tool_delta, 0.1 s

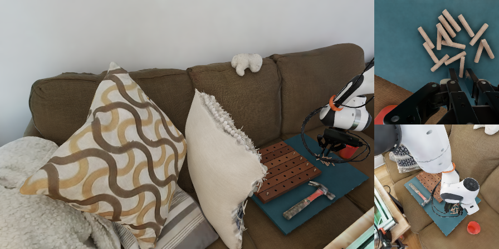R 760 816 884, -1 100 -2, -86 0 51, 18. Camera 880, 3 60 80, 100 -5 0

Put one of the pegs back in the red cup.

R497502504499498501500
